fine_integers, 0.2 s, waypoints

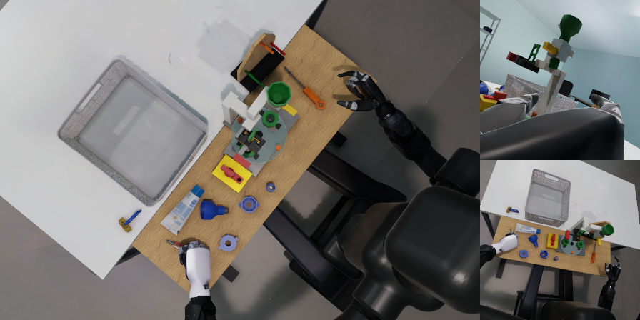R 320 -268 169, 60 70 38, 58 -71 40, 61, tips -31 85 163, -35 162 176, -32 94 110, -52 98 108, -68 101 103. L 411 330 4, 69 16 -70, 23 -97 1, 14, tips -6 114 158, -5 155 166, 9 105 109, 27 109 111, 48 115 108. Camera 356 140 1351, 6 -8 -99, -81 -59 0
32042,-26822,16898,-12440,-9650,-23097,6099,-3068,8517,16300,-3479,16247,17570,-3186,9388,11035,-5168,9774,10758,-6765,10115,10302,41120,32982,414,-28051,-3368,-11710,1437,-572,11426,15809,-485,15471,16623,910,10547,10903,2734,10946,11084,4778,11524,10798

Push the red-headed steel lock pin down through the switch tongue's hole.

32040,-26837,16904,-12438,-9649,-23097,6100,-3068,8515,16300,-3479,16247,17570,-3186,9388,11035,-5168,9774,10758,-6765,10115,10302,41145,32964,419,-28045,-3330,-11677,0,-572,11426,15809,-485,15470,16623,910,10547,10903,2734,10946,11084,4778,11524,10797
